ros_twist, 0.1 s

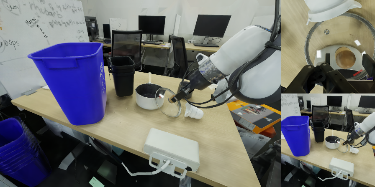R 569 24 98, 53 11 -84, -18 98 1, 60. Camera 333 447 397, 65 -54 -53, -63 -78 2

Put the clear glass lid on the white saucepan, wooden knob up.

twist: {linear: {x: 0.010, y: 0.000, z: -0.017}, angular: {x: 0.00, y: 0.00, z: 0.00}}
gripper: {position: 0.060}
